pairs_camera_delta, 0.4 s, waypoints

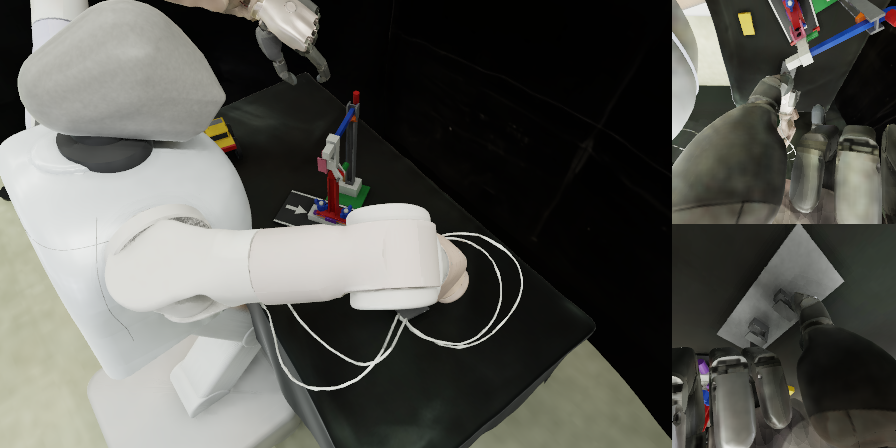R 144 134 1028, 24 49 84, 46 70 -54, 60, tips -54 -63 202, -51 -136 201, -22 -78 97, -3 -80 91, 16 -85 80. L -58 -282 869, 19 52 83, 98 -3 -20, 40, tips -46 73 197, -45 122 198, -25 78 97, -3 80 93, 15 86 83. Camera 950, -1 -61 -79

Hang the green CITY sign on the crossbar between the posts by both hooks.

R: position x=+32 y=-151 z=+18 rotation rx=+7.6 ry=+13.3 rz=+21.8 grip=-16 thumb thumb_x=+0 thumb_y=+0 thumb_z=+0 | L: position x=-1 y=+0 z=+0 rotation rx=+0.6 ry=+0.0 rz=+0.2 grip=+2 index index_x=+0 index_y=-1 index_z=+0 middle middle_x=+0 middle_y=+0 middle_z=+0
